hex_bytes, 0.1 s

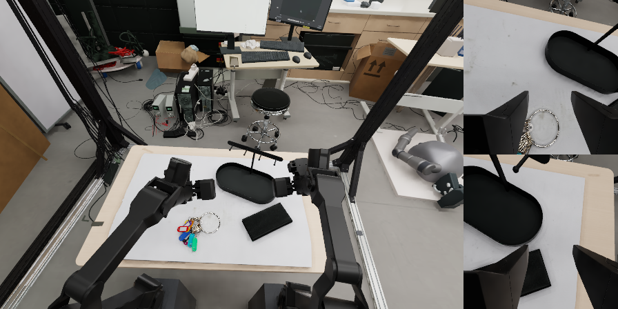R 243 616 401, -3 82 57, 99 -5 12, 43. L -111 613 376, 22 75 63, 97 -25 -4, 43. Camera 833, 2 75 66, 100 -3 0

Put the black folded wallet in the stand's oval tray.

7848308BE8B171F78BD2A7058D688A7FA75D753D09
